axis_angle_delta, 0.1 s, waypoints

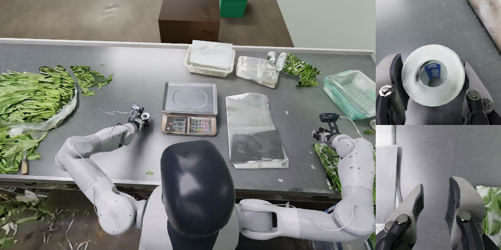R 427 -653 188, 71 2 -71, 3 -100 0, 23. L 595 278 45, 81 -37 -46, -41 -91 0, 58. Camera -85 6 1100, 51 1 -86, 2 -100 0

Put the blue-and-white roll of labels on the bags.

right position: 0.0 0.1 0.1; rotation: -0.81 0.34 0.47 0.2; gripper: 2.4
left position: -0.4 0.0 0.8; rotation: 0.51 0.49 0.71 0.6; gripper: 4.2
